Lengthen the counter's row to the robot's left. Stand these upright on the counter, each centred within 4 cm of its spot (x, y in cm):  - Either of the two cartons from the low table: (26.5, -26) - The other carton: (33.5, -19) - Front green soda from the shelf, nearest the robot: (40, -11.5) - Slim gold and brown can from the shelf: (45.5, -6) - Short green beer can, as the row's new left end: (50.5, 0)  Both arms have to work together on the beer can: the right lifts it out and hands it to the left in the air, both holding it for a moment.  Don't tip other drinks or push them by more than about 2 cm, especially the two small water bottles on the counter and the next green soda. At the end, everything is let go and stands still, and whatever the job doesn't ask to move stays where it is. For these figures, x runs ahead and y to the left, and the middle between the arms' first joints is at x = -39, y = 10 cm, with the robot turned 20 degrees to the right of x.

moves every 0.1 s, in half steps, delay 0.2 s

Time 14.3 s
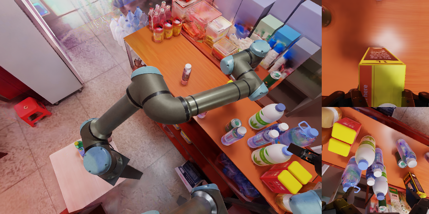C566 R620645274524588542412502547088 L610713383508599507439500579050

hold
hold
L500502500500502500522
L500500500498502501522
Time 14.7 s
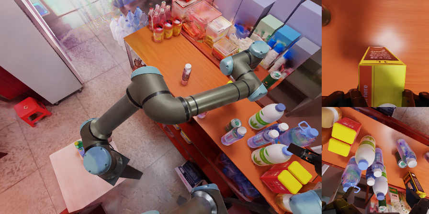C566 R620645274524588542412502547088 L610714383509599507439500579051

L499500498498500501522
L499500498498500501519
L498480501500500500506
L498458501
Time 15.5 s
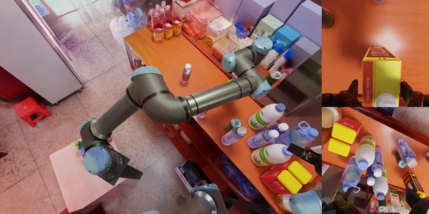C566 R620645274524588542412502547088 L610706383508599506440500580073

L423412493498494497508
L400446494496494498508
L393488493494492499508
L402502497494494499500
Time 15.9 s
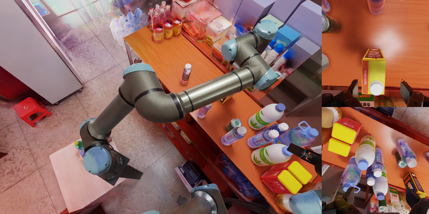C566 R620645274524588542412502547088 L601688382510599506438501579077

L442508498
L474500500
hold
hold
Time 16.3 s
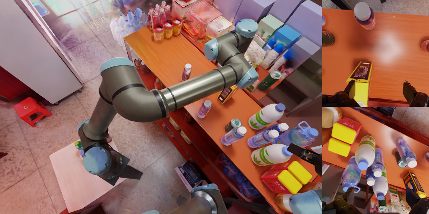C566 R620645274524588542412502547088 L586689381510599503436504576081

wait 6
L471510499499498498500
L442522498497496499500
L409540497494492499500
L398550495494492499500
L381566494494490499500
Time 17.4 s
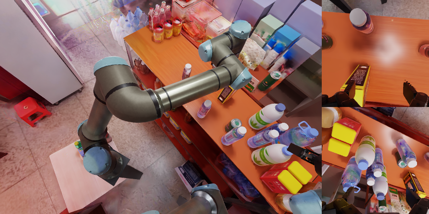C566 R620645274524588542412502547088 L579691381510599502434505575081

L374574493494490499500
L366582493493490500500
L368584492494490499500
L369586489494490499500
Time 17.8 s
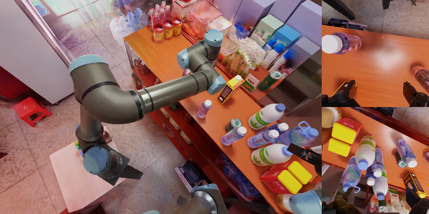C566 R620645274524588542412502547088 L557704380511599499430508571081

L369588489494490499500
L371588488494490499500
L372590490496490498500
L372590487496490498500
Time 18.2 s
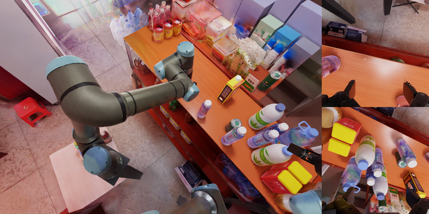C566 R620645274524588542412502547088 L533720378512599496426511566081

L371592486496490498500
L371592486497490499500
L371592486497488499500
L372590483497488499500
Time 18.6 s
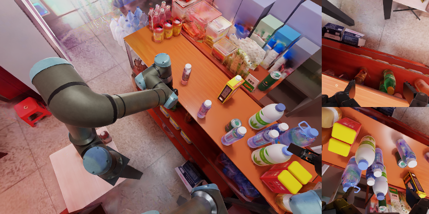C566 R620645274524588542412502547088 L509736375513599494422514561081

L371592481494488499500
L371592481496490498500
L370594479497490499500
L370592477497490499500
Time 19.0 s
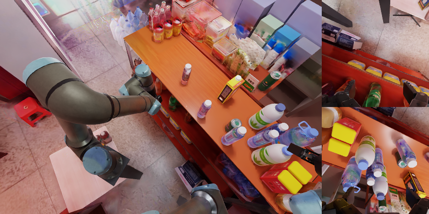C566 R620645274524588542412502547088 L485753372514599493418516554081

L370592477497488499500
L370592477497488499500
L371592474498488501500
L372592471498488501500
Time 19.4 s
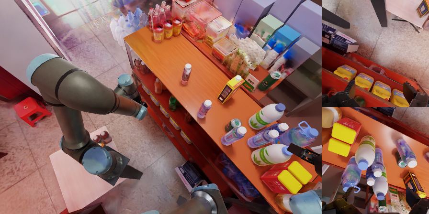C566 R620645274524588542412502547088 L461770368516598493414517548081

L371592469498488501500
L370592468500488500500
L371592467500488500500
L374592463501486502500
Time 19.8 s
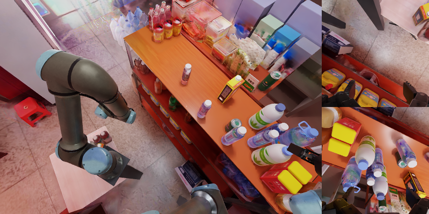C566 R620645274524588542412502547088 L438786363516598494411517541081

L375594462501486502500
L374594460504486502500
L376596459506488501500
L380596454507486503500
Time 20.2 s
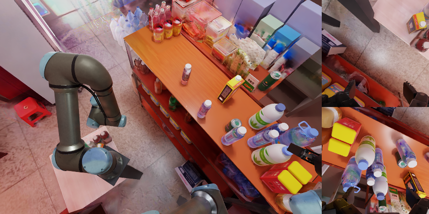C566 R620645274524588542412502547088 L414803357516599496407516534081

L382598453507486503500
L385600447508486505500
L387602443509486504500
L395604436511486507500
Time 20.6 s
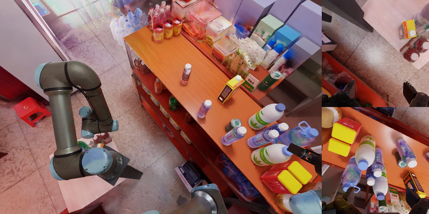C566 R620645274524588542412502547088 L392821349515599502404514526081

L398606434513486506500
L407610433512486509500
L411614433514486508500
L427614439512488509500
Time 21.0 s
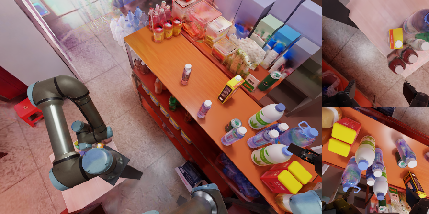C566 R620645274524588542412502547088 L372839337510599511402508518081

L437612443511490507500
L456606459506492506500
L467602466505494504500
L484592482
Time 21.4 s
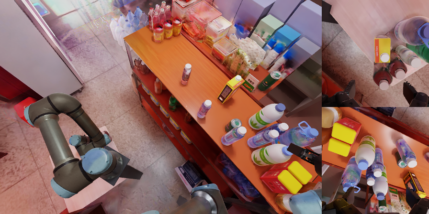C566 R620645274524588542412502547088 L359860327504598519401502511081

L491586485504498502500
L499570494
L500560496
L502534499
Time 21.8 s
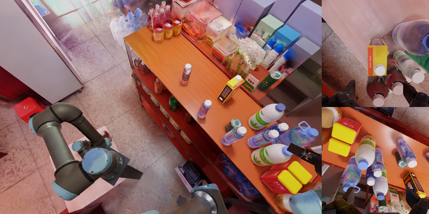C566 R620645274524588542412502547088 L355876324502598521400500509081

L503516498
L503502498
hold
hold
